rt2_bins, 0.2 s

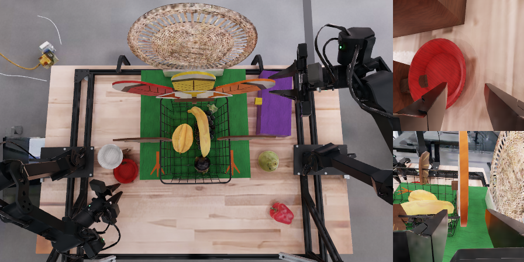R 200 -213 341, 0 94 -35, 100 3 8, 31. L -106 286 52, 51 -43 -74, -85 -9 -53, 32. Camera -2 -3 920, 13 -1 -99, 0 -100 1

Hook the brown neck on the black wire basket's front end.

0 128 125 129 128 128 128 154 128 128 128 128 128 128 152
